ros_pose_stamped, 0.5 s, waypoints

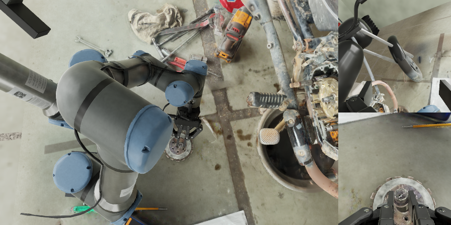R 314 -22 77, -9 -71 -70, -100 6 6, 20. L 141 -100 950, 76 -54 -36, -65 -57 -51, 88. Camera 280 -185 1193, -2 24 -97, 100 7 0
right_pose: {position: {x: 0.3139, y: -0.0220, z: 0.0774}, orientation: {x: 0.640, y: -0.665, z: 0.243, w: 0.299}}
right_gripper: {position: 0.0204}
left_pose: {position: {x: 0.1410, y: -0.1003, z: 0.9501}, orientation: {x: 0.680, y: -0.466, z: 0.566, w: 0.012}}
left_gripper: {position: 0.0876}

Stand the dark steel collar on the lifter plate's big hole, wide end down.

right_pose: {position: {x: 0.3121, y: -0.0141, z: 0.0787}, orientation: {x: 0.622, y: -0.668, z: 0.263, w: 0.312}}
right_gripper: {position: 0.0000}
left_pose: {position: {x: 0.1408, y: -0.1003, z: 0.9500}, orientation: {x: 0.680, y: -0.466, z: 0.566, w: 0.012}}
